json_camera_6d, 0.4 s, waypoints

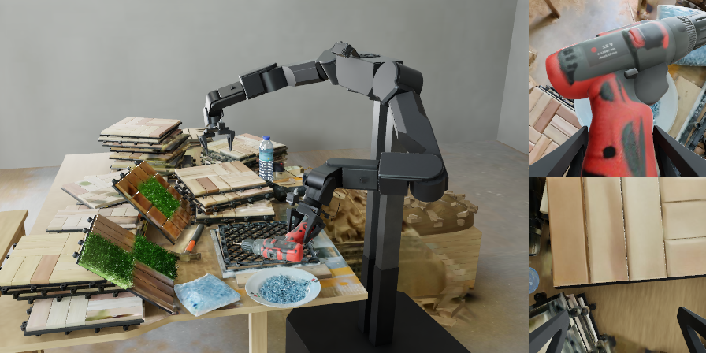R -196 -113 2371, 15 99 -7, -94 11 -33, 100. L 94 167 1559, -40 91 -8, -70 -25 66, 57. Camera 878, 0 -94 -34
{"right": {"position": [-0.196, -0.113, 2.371], "rotation": [0.321, -0.112, -0.941, -0.936, 0.115, -0.333], "gripper": 0.100}, "left": {"position": [0.094, 0.167, 1.559], "rotation": [-0.589, -0.318, -0.743, -0.705, -0.249, 0.664], "gripper": 0.057}}

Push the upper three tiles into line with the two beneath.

{"right": {"position": [-0.210, -0.070, 2.377], "rotation": [0.320, -0.114, -0.941, -0.935, 0.121, -0.333], "gripper": 0.099}, "left": {"position": [0.094, 0.167, 1.559], "rotation": [-0.588, -0.318, -0.744, -0.705, -0.249, 0.664], "gripper": 0.016}}
